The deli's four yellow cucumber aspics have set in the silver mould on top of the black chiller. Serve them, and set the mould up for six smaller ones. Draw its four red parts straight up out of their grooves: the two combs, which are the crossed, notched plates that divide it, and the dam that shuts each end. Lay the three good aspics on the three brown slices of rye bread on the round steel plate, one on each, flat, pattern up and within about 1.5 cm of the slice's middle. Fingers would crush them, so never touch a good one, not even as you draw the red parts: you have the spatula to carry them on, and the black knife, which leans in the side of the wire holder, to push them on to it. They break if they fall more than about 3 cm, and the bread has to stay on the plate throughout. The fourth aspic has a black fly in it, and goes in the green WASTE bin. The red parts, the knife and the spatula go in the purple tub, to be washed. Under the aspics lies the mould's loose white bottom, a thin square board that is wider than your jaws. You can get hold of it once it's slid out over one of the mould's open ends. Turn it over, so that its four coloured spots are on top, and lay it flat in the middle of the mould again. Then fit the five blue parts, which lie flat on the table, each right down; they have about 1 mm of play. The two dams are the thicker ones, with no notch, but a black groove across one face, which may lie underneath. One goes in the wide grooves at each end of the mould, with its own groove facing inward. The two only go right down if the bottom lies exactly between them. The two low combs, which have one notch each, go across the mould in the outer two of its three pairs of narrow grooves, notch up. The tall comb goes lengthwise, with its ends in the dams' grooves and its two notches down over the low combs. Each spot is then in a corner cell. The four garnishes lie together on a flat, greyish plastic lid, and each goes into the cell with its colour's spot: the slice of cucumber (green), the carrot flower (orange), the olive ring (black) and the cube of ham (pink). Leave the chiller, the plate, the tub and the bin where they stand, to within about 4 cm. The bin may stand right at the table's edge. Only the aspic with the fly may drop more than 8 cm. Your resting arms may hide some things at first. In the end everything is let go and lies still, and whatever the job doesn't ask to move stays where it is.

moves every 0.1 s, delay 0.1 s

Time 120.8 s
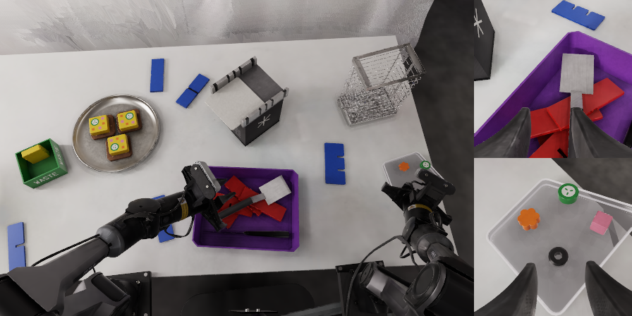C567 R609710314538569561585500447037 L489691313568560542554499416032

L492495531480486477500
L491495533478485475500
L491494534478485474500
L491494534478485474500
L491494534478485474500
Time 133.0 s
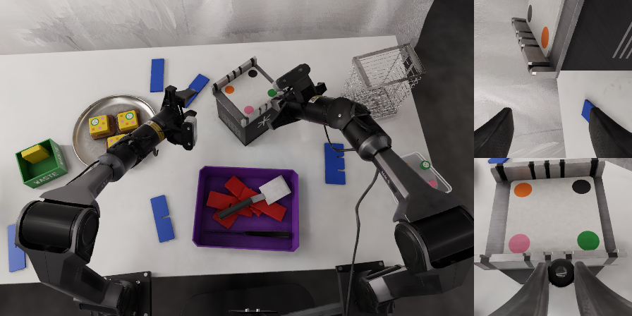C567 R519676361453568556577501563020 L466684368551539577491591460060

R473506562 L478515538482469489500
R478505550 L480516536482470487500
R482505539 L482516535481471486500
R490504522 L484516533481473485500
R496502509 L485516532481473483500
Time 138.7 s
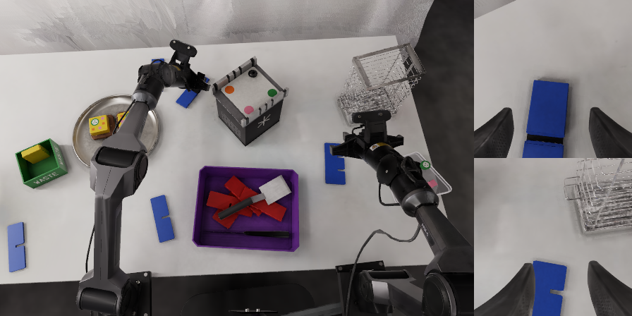C567 R568691346496571570599494513040 L462712408528579554589500454060

R561518466503525499500
R561518466503525499500
R558518467503524500500
R556517468503524501500
R554517469503524502500
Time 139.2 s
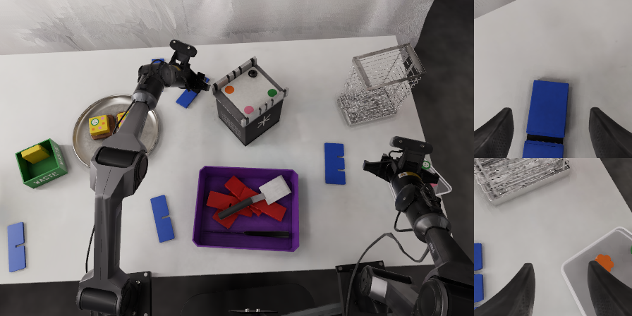C567 R597700331525570567596493472040 L462712408528579554589500454060

R553519469502523502500
R548519471501521503500
R544518473501520503500
R535515479502516503500
R528513483502513503500
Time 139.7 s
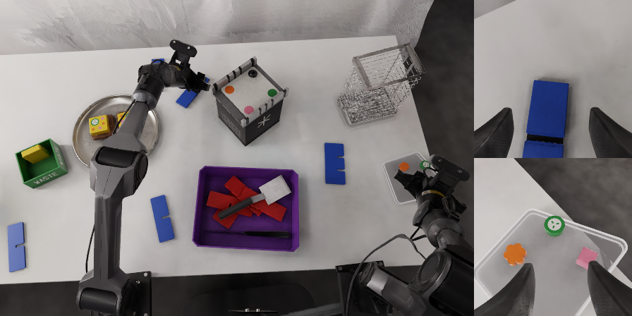C567 R618707319543569558581497442040 L462712408528579554589500454060

R515508490501507502500
R505505495
R500503499
R499502500
R498502500
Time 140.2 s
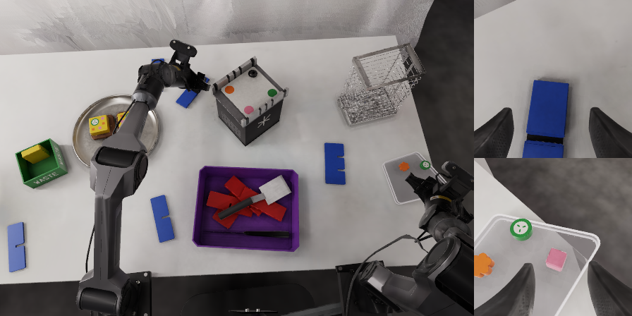C567 R624709316548569555575500434040 L462712408528579554589500454060

R498502500
R499502500
R499502500
hold
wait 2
R499501501500503500500
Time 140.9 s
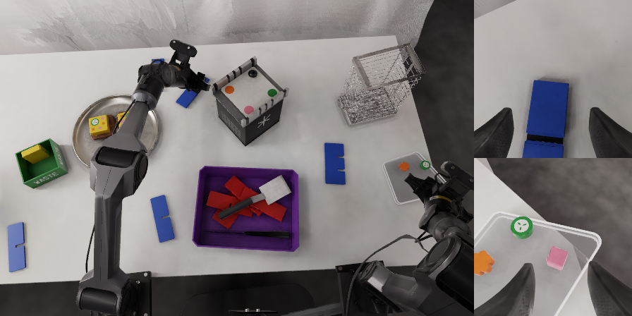C567 R624709316547569555576500435040 L462712408528579554589500454060

R498501502501507500500
R498503503500509500500
R500505503500511500500
R503508504500509500500
R506510506500506500500
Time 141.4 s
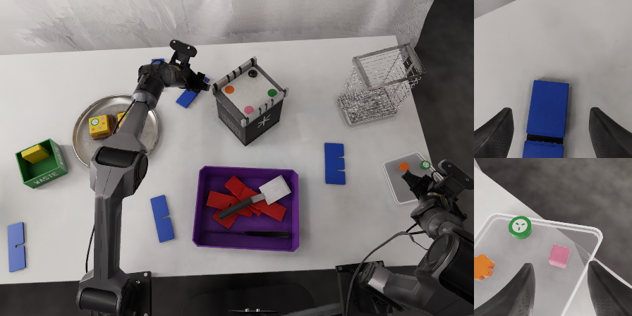C567 R623711317551570551571500429040 L462712408528579554589500454060

R510514510501503500500
R514518514
R513518515
R512518514503500498500
R509509510502500498500
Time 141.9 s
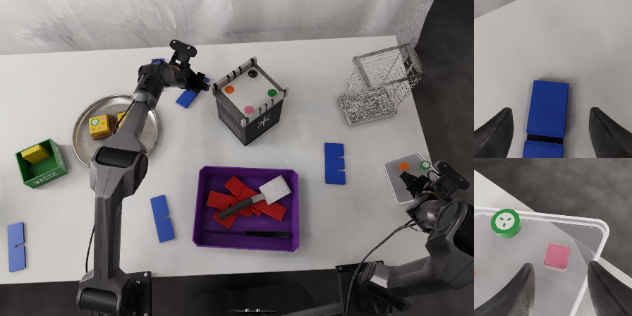C567 R626720319552572546567499426040 L462712408528579554589500454060

R507501508
R504499505501500499471
R503499504501500500471
R502499503501500500484
R502499503500500500494
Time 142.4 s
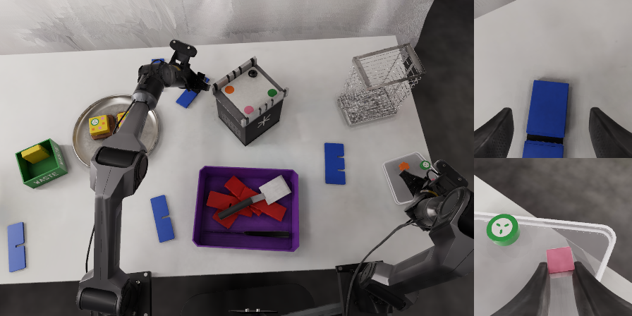C567 R627722321553570548567500426018 L462712408528579554589500454060

R501499502500500500494
R501499502500500500494
R500500501500500500505
hold
R499483499
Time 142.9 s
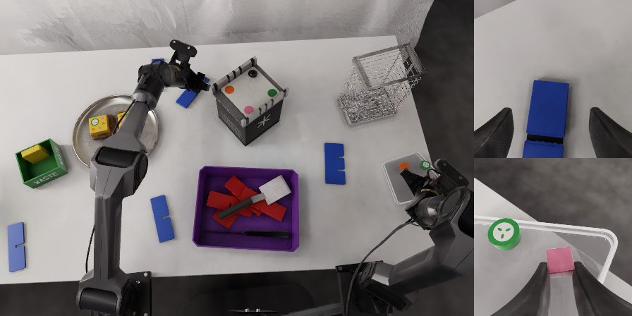C567 R628721321554570548567500426018 L462712408528579554589500454060

R499466499
R492453501501497500500
R485449503501494501500
R468457507502488501500
R454465512503482502500
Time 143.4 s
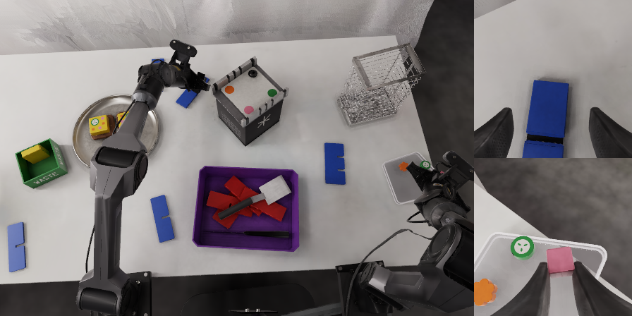C567 R625707322552569550570500428018 L462712408528579554589500454060

R441473515504477502500
R434479515504474503500
R429484514502472502500
R428485514502471502500
R427484513500469501500
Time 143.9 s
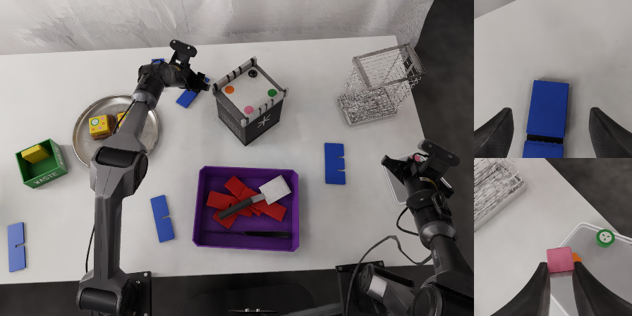C567 R601696329530567568589507454018 L462712408528579554589500454060

R427483513500468500500
R427481514499468500500
R428478516499469500500
R428478517498469499500
R428478516497470498500
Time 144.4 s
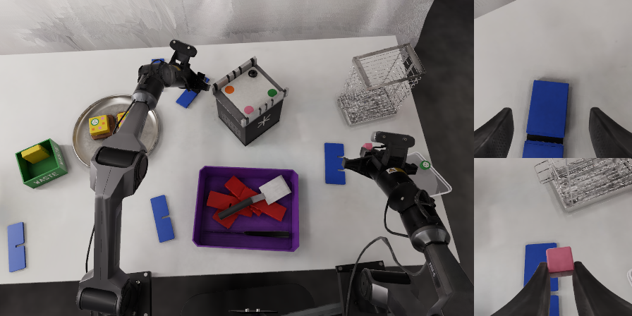C567 R572689334496568573600508497018 L462712408528579554589500454060

R429481515496471497500
R429483514495472496500
R430483514495473495500
R430483514495474495500
R432485517496477495500
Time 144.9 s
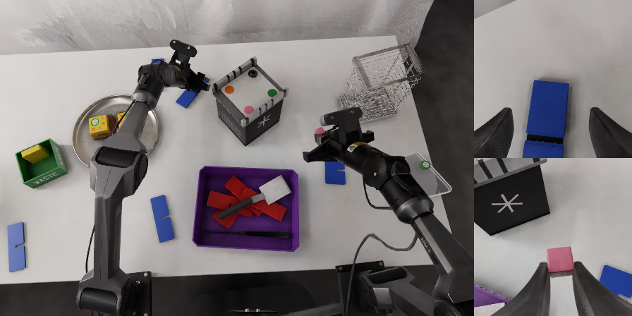C567 R542680340471572563593505538018 L462712408528579554589500454060

R433487519497480494500
R438491525499484495500
R442495530499487495500
R449501536500492497500
R455504540500495498500
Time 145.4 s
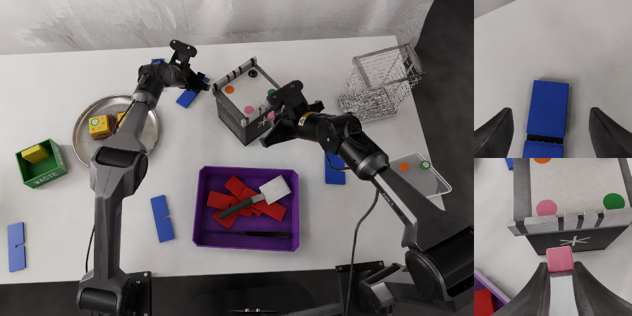C567 R515676350460576552580501560017 L462712408528579554589500454060

R466506536
R473506531
R485503518
R493500508
R497499501
